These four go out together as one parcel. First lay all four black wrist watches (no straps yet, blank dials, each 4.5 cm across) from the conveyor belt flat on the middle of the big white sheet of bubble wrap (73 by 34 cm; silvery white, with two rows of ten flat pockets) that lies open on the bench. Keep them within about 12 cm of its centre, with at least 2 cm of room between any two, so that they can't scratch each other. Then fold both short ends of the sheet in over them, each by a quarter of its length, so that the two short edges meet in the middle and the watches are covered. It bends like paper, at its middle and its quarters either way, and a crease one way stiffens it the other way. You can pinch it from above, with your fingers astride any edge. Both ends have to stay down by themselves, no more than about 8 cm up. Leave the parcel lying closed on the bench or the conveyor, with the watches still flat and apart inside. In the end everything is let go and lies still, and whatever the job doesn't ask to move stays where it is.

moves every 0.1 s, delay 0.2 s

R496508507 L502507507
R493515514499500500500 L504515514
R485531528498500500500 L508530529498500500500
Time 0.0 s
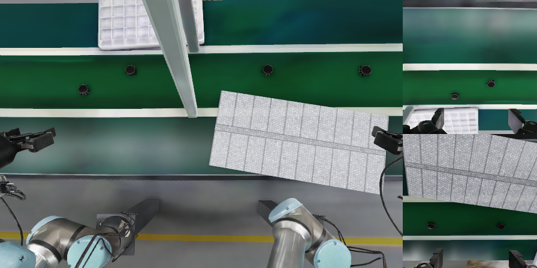C583 R619643274500587550400499503087 L396646275499590545400499500087

R479544540497500500500 L511542541
R472558552496500500500 L514556553497500500500
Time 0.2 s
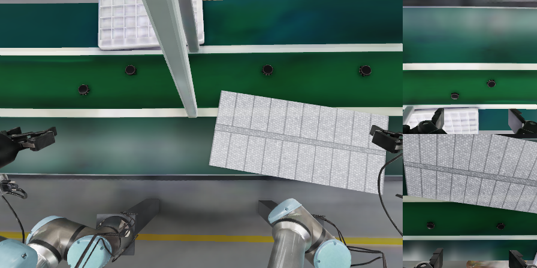C583 R618645276500587549400499503087 L397648277499590545400499500087

R466568561495499500500 L517565562496500500500
R462574567495499500500 L518571567496500500500
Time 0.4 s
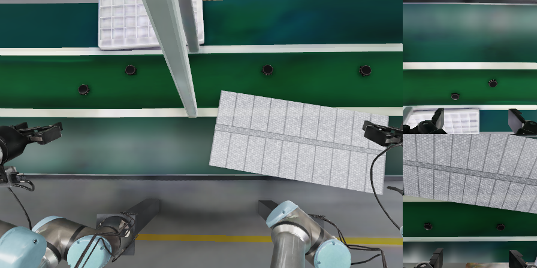C583 R617649280500587548400499503087 L398652281499590544400499500087

R460578570495499500500 L519575570496500500500
R459580571495499500500 L520577572496500500500
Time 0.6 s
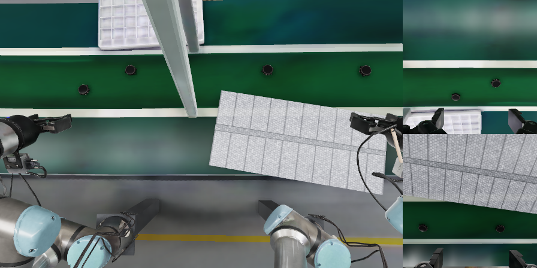C583 R613657287500588547400499503087 L400660288499591542400499500087

R459581572495499500500 L520578572496500500500
R459582572494500499500 L520579573496500500500
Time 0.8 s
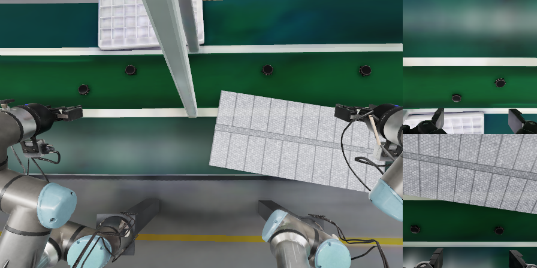C583 R609666295500589545400499502087 L402668297499591541400499500087

R459582572494500499500 L520579573496500500500
R459581572494500499500 L520578573496500499500
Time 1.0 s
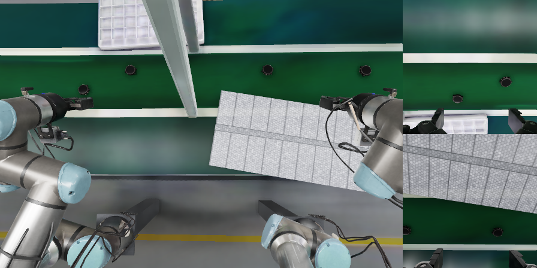C583 R604675304500590543400499502087 L405678306499592539400499500087

R459581572495499500500 L520578574496500499500
R459581572495499500500 L520578574496500499500
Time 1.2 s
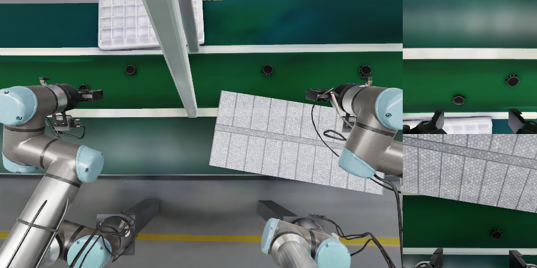C583 R599685313500592540400499502087 L407687315499593538400499500087

R459581573495499500500 L520578574496500500500
R459581572495499500500 L520578573496500500500
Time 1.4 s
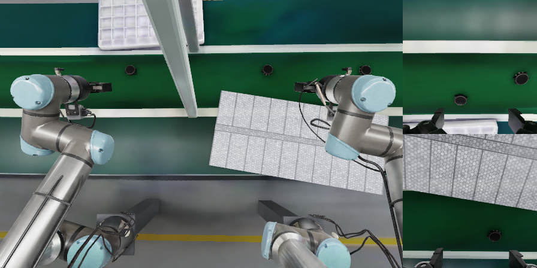C583 R594695322500593538400499502087 L410696323500593536400499500087

R460581572495500500500 L519577573496500500500
R463575567495500500500 L518572568496500500500
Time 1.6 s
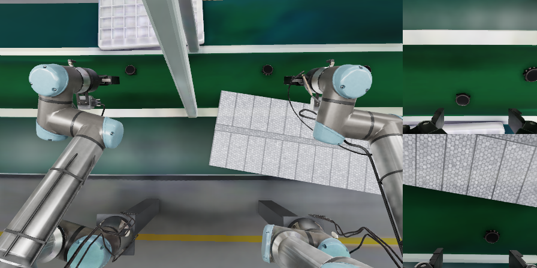C583 R590705330500593536400499501087 L412706332500594534400500500087

R466570562495500500500 L516567563497500500500
R471559552496500499500 L514556553
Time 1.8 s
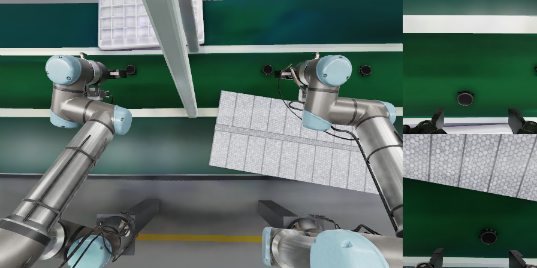C583 R584717341500594533400499501087 L415717343500595532400500500087

R475549544497499499500 L512548544498500500500
R481536532 L509535533
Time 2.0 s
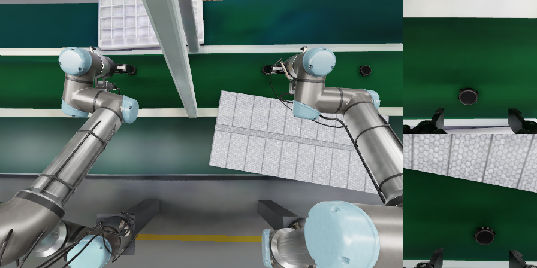C583 R581723347500595532400499501087 L417723349500595531400500500087

R486526523 L506526524
R492516515 L503516515
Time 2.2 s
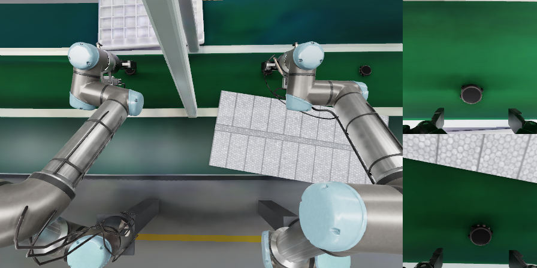C583 R578729352500595530400500501087 L419729355500595531400499500087

R495510509 L502509509
R498505505 L501505505
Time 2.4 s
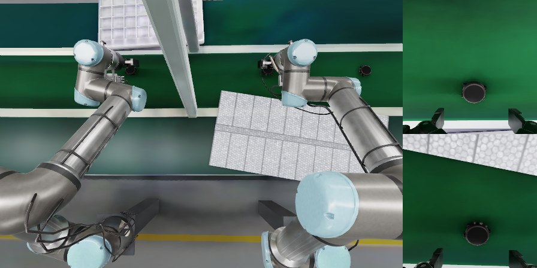C583 R576733355500595530400500500087 L419733358500595530400499500087

R499503503 L500503503
R499501502 L500501501
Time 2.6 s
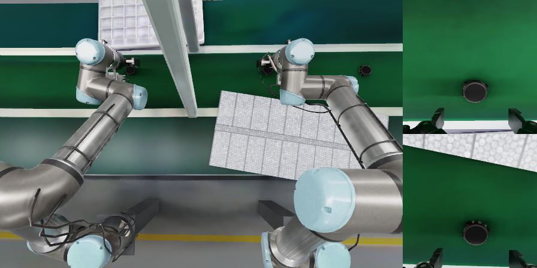C583 R575734356500595530400500500087 L420734359500595530400499500087

L500501501
hold
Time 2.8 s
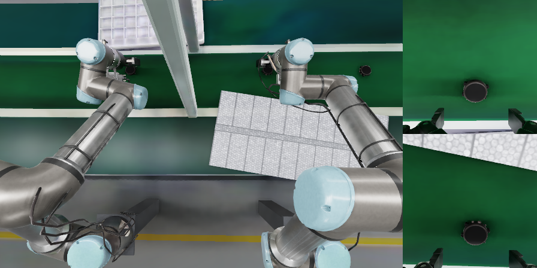C583 R575734357500595530400500500087 L420734359500595530400499500087

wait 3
R500507500499500500482 L499507499500500500483
R500514500499500500482 L499514499500500500483
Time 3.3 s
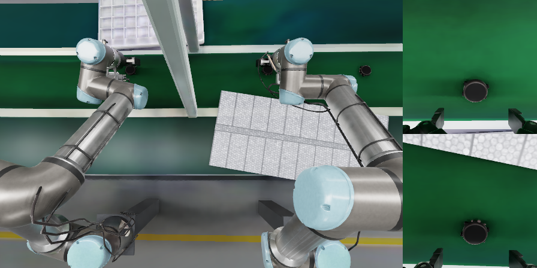C583 R575734357500595530400500500087 L420734359500595530400500500087

R500525501499500500482 L499526498500500500483
R499534501 L498535497
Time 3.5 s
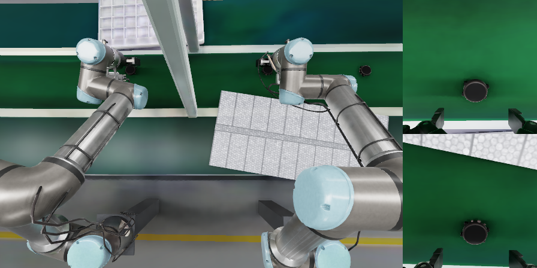C583 R575735357500595530400500500087 L420735360500595530400500500087

R499536501500500500493 L498537497499500500493
R499536500 L499536498
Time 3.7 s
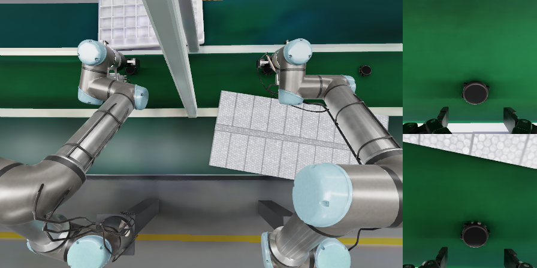C583 R575737357500596529400500500073 L420737360500595530400500500073

R499529500 L499529498
R500522500 L499522498
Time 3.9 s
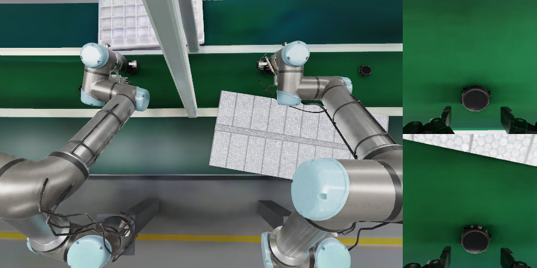C583 R575742358500596529400500500069 L419742359500595530400500500070

R500514500 L499514498
R500508499 L500508498
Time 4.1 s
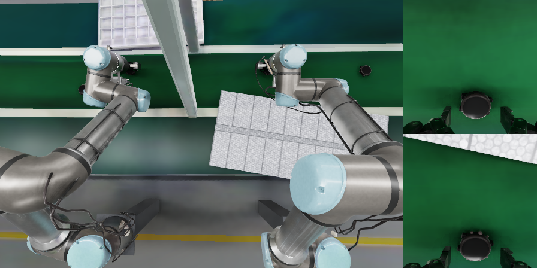C583 R575745358500596530400500500070 L419745359500596530400500500070

R500505499 L500505499
R500503499 L500503499
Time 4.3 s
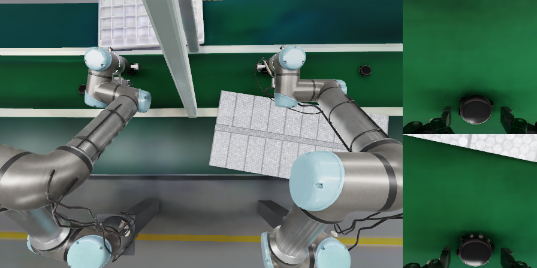C583 R575747358500596530400500500070 L419747359500596529400500500070

R500502499
hold
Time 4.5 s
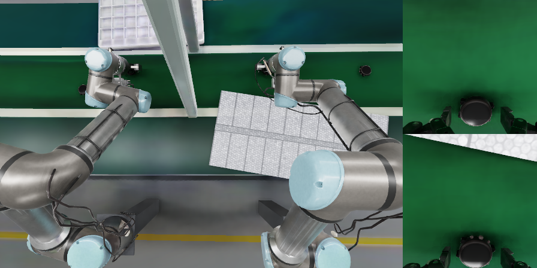C583 R575748358500596530400500500070 L419748359500596529400500500070

hold
hold
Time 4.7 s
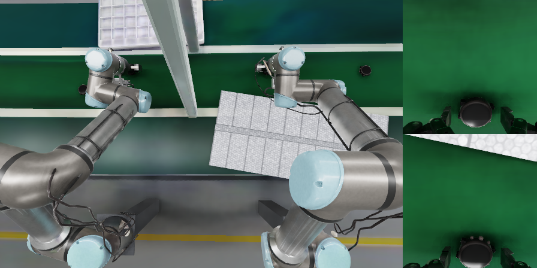C583 R575748358500596529400500500070 L419748359500596529400500500070

R500500500500500500460 L500499500500500500460
R500499500500500500460 L500499500500500500460
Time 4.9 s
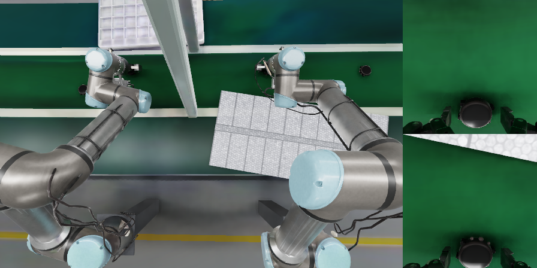C583 R575748358500596529400500500070 L419749359500596529400500500070

R500499500500500500460 L500499500500500500460
hold
